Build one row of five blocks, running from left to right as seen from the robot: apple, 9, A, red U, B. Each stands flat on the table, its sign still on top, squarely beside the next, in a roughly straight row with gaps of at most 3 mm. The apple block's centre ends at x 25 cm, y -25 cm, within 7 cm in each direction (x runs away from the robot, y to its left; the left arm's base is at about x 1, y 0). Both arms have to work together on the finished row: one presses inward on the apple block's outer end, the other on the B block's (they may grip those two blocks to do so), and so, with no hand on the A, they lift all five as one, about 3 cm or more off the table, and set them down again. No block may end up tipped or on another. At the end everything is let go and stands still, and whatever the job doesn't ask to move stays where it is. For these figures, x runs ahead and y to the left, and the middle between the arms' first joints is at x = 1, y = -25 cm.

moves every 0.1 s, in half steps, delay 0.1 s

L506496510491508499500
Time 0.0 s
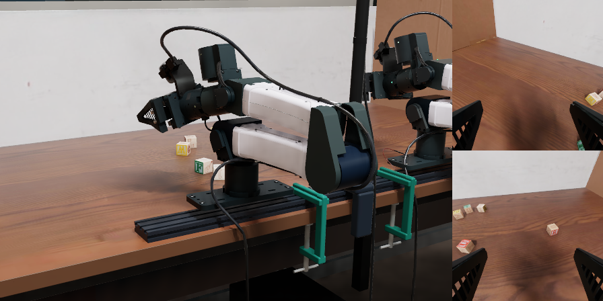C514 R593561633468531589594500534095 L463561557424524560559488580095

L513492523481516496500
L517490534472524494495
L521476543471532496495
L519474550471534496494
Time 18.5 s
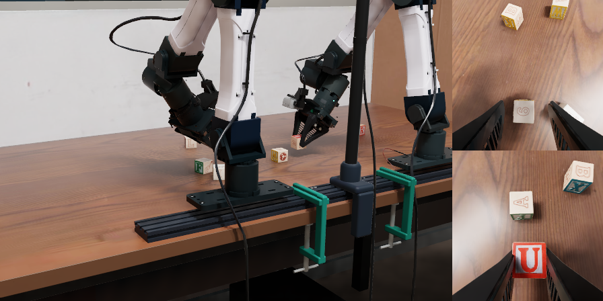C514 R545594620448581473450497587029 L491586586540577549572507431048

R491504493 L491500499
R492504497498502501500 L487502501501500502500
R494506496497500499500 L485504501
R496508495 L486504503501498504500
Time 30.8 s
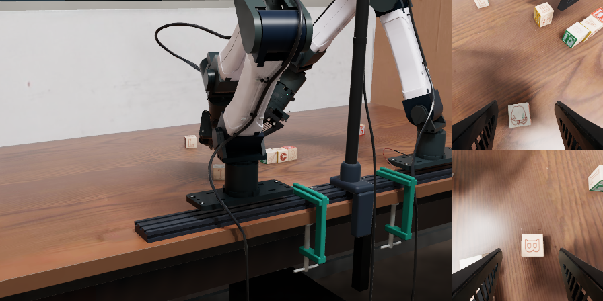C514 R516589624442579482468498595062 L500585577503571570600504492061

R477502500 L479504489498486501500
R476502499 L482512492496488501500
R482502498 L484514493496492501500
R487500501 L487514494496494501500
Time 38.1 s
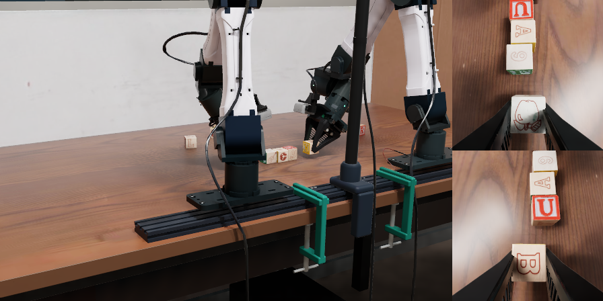C514 R553597618449580468449501586029 L516596598551580530550501413030

R487488516503502503500 L506486526507502495500
R487488516 L506486526507502495500
R487488516 L505486524507502495500
R488490513 L505486524507502495500
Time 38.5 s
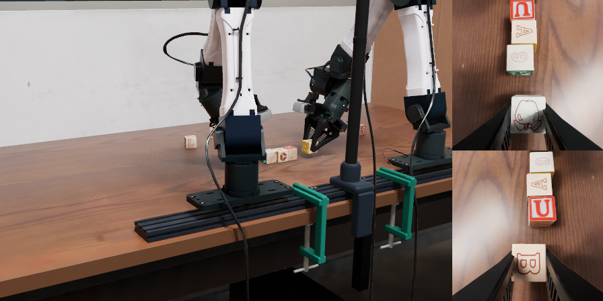C514 R551596620448580469449499586029 L516596599551580530550501413030

R491494505 L505486524507502495500
R496498501 L505486524507502495500
L506488517507502495500
L506492510504502494500
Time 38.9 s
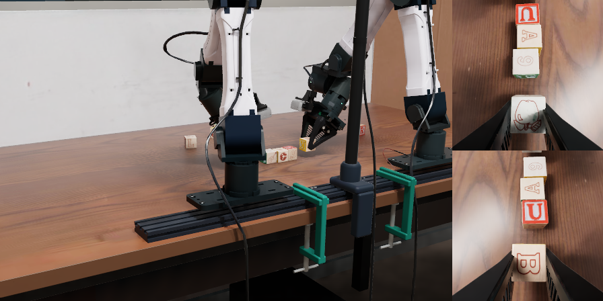C514 R551595620448580470449500586029 L516595601552579532550502413030

L506496504
hold
hold
hold
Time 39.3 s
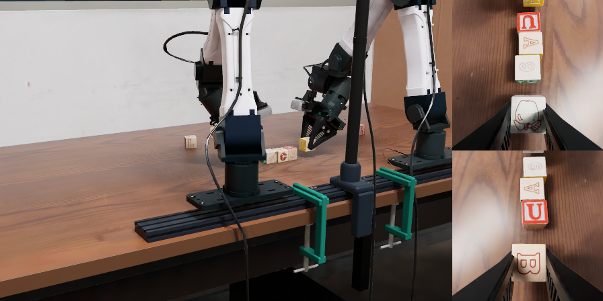C514 R551595620447580470449499586029 L517594602554578532549502413030

hold
hold
R496504500 L501506502
R491506499502498499500 L506510504
R488512496500496500500 L510516505497498499500
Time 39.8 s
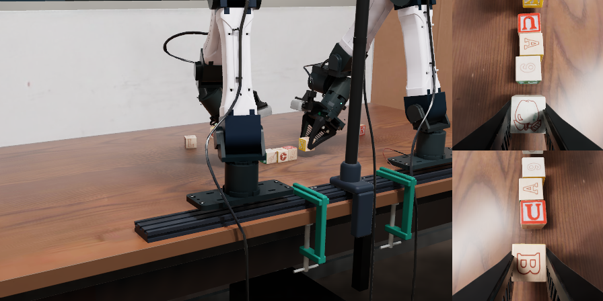C514 R550596620447579470449498586029 L517595603554578533549503413030

R487516494 L516520502496498500500
R488518496500496500500 L513520499493496498500
R487518494 L512520498493496498500
R487516494500496500500 L505516496494496500500
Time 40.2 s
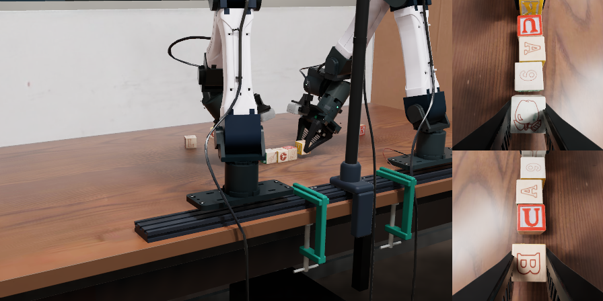C514 R547599620447579469447497585029 L519597604555577532550501413030

R490512495 L502512495
R494508496 L500508496
R497504497 L499508496
R499504496 L499508496
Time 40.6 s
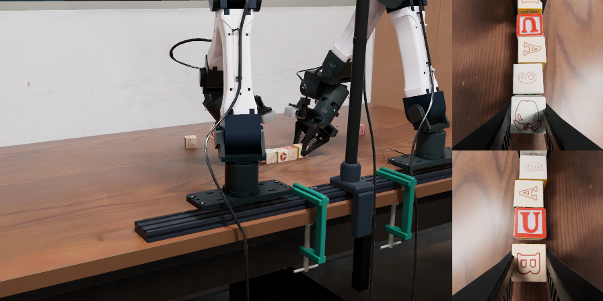C514 R546600620447579469446497584029 L520598604555577532550500413030

R499504498 L499508496
R499504498 L499508496
R500504496 L497508497
R496504495 L499506498
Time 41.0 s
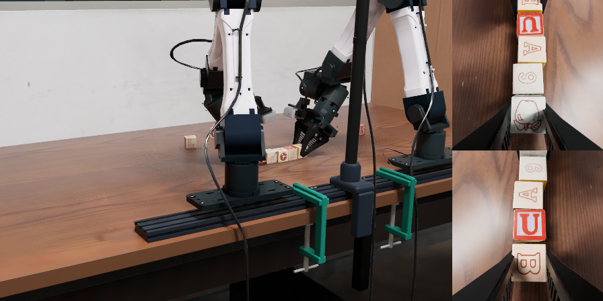C514 R546600620447579469446497584029 L520598604554578532550500414030

R493504494 L504506499500498504500
R493504488499498498500 L512504498501502502500
R494502483499496498500 L519502495
R491502478500492500500 L527500492499508498500
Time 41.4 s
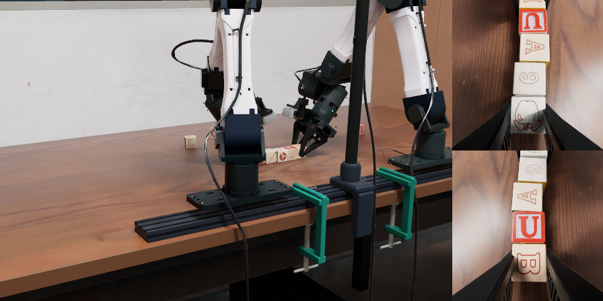C514 R545600620448579469447497584029 L520599605552579532551502414030

R489502472500490500500 L536498488500510496500
R489502472500490500500 L534498489500510496500
R489502472498490501500 L534498489500510496500
R490498474499490503500 L534494489502510493500
